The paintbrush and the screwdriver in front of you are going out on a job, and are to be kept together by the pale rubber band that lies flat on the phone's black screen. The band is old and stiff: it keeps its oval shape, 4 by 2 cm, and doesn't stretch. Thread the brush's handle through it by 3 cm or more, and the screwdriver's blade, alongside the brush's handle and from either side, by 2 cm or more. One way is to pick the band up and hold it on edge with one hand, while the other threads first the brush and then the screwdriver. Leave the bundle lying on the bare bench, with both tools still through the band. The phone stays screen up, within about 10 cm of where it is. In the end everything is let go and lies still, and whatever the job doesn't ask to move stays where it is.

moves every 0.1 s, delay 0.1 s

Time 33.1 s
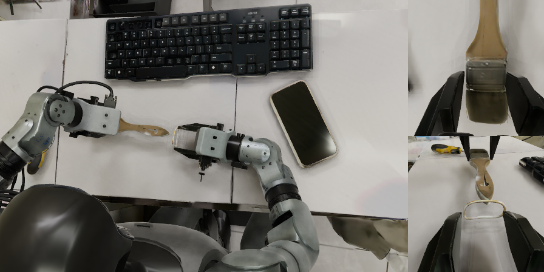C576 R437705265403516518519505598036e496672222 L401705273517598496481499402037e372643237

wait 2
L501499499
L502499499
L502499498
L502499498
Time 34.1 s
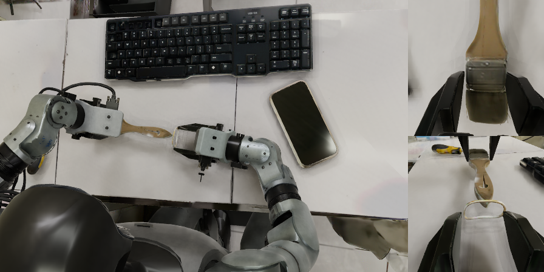C576 R437705264403515518519505598036e496672222 L402705272517598496481499402037e372643237

hold
hold
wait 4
L502500500
L504501499
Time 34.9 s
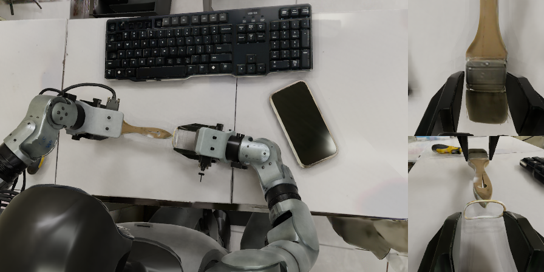C576 R437705264403515518519505598036e496672222 L402705271517598496481499402037e372643237

L507501499
L511500498
L512500498
L511500498
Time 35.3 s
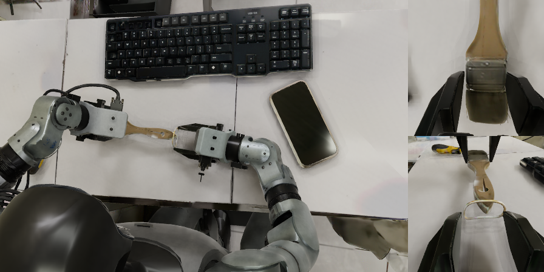C576 R437705264403515518519505598036e496672222 L405705271518598495482499402037e372644237

L509501499
L508501499
L507500500
L507500500
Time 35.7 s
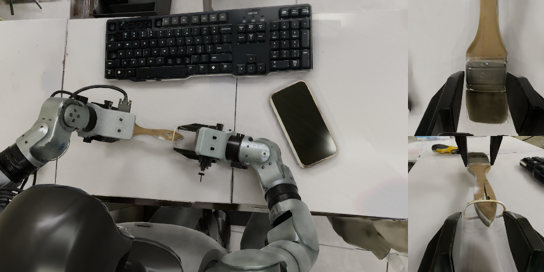C576 R437705264403515518519505598036e496672222 L409705270518598495482499402037e373646239

L507500500
L507500500
L506500500
L505500500
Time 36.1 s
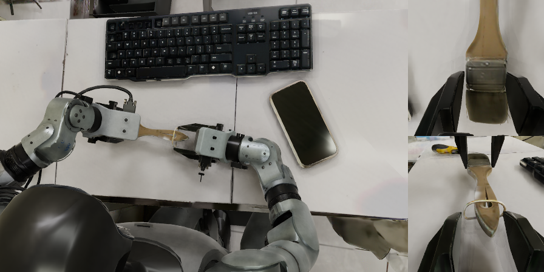C576 R437705264403515518519505598036e496672222 L411705270518598495482498402037e374647240

L505500500
L505500500
L505500500
L504500501
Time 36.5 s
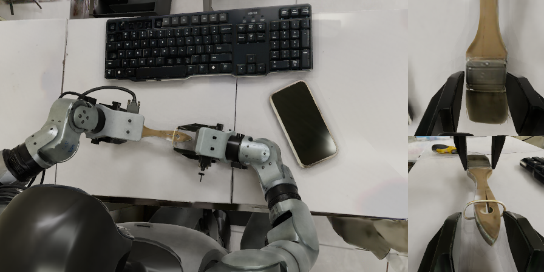C576 R437705264403515518519505598036e496672222 L413705269518598495482498402037e375648240

L504500501
L504500502
L505500501
L505500502
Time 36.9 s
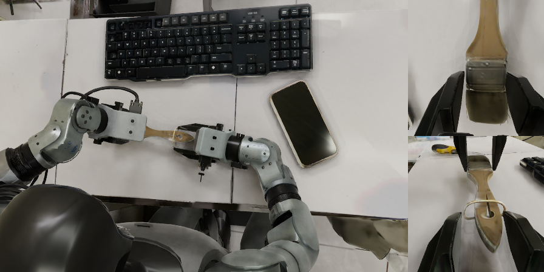C576 R437705264403515518519505598036e496672222 L414705269518598495482498402037e375648241

L505500501
L504500501
L504500501
L504500502
